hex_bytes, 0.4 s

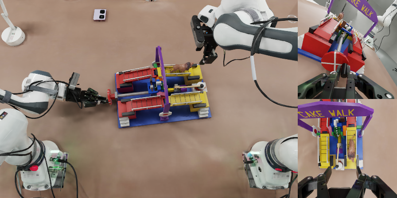R 216 761 486, -18 98 -6, -14 4 99, 66. L -234 955 352, 94 34 -10, 10 -53 -84, 17. Camera 1027, -1 94 35, 100 1 0

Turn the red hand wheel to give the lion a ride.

8008008008008008003B17E27D980D800800800FFF
